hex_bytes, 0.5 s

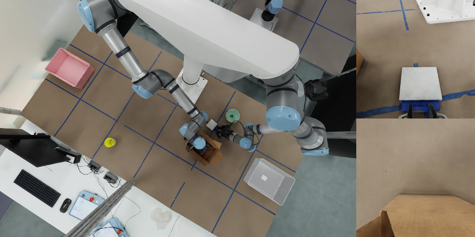R 138 1272 -45, 0 100 0, 64 0 77, 42. L 347 1339 69, -47 79 39, 65 1 76, 30. Camera 1362, 0 99 12, 100 0 0

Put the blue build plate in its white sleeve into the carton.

7FD80246A7FF7FA81282B9CB7D454B7F47C07F9D23
